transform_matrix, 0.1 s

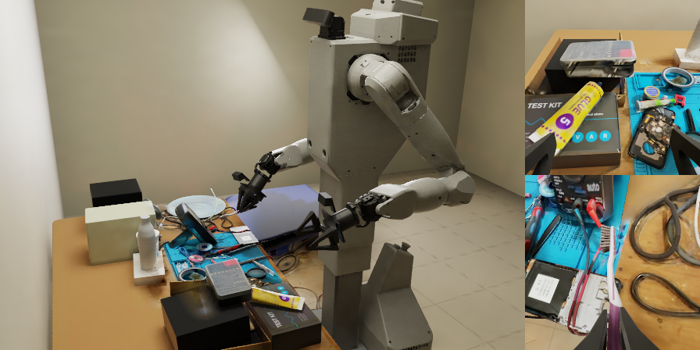R 408 -73 73, 68 31 -67, 27 -95 -16, 10. L 386 463 198, 95 -1 -33, 0 -100 1, 89. Camera 966 1697 884, -32 -88 -34, -94 34 0
right matrix: 0.682 0.268 0.680 0.408 0.069 -0.950 0.305 -0.073 0.728 -0.162 -0.667 0.073; gripper: 0.010
left matrix: 0.325 -0.005 0.946 0.386 0.007 -1.000 -0.007 0.463 0.946 0.009 -0.325 0.198; gripper: 0.089

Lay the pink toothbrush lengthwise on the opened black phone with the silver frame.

right matrix: 0.644 0.446 0.622 0.405 0.202 -0.883 0.424 -0.070 0.738 -0.147 -0.658 0.079; gripper: 0.000
